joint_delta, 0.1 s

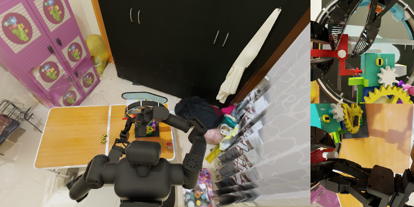R joints -65 -24 68 -105 34 -18 76, 416 98 335, 21 40 -89, -7 92 40, 28. L joints 17 38 -34 -128 -74 34 4, 435 138 328, 97 -23 1, 1 0 -100, 30. Camera -142 -42 1521, 52 -1 -85, 2 -100 2

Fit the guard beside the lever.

R502500502498500501501501 L501500500502501500500501
